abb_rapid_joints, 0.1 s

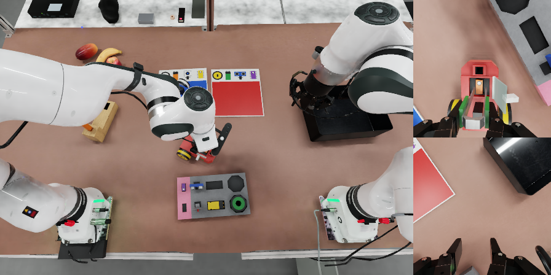R joints 75 -37 -35 -147 -23 115 89, 304 -295 293, 1 0 -100, -54 -84 0, 42. L joints -26 12 -40 -131 16 139 40, 224 48 140, 3 1 -100, -88 47 -3, 37. Camera -56 18 936, 36 1 -93, 0 -100 -2
T_ROB_R: MoveAbsJ [75.0,-37.3,-35.2,-147.4,-22.6,115.4,89.3], vmax, fine, tool0;
T_ROB_R: g_MoveTo 42.2;
T_ROB_L: MoveAbsJ [-26.1,11.6,-40.0,-131.2,16.0,139.2,40.4], vmax, fine, tool0;
T_ROB_L: g_MoveTo 36.7;

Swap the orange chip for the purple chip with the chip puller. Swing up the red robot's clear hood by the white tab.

T_ROB_R: g_MoveTo 41.5;
T_ROB_L: MoveAbsJ [-26.4,13.0,-39.7,-130.7,16.7,139.9,40.1], vmax, fine, tool0;
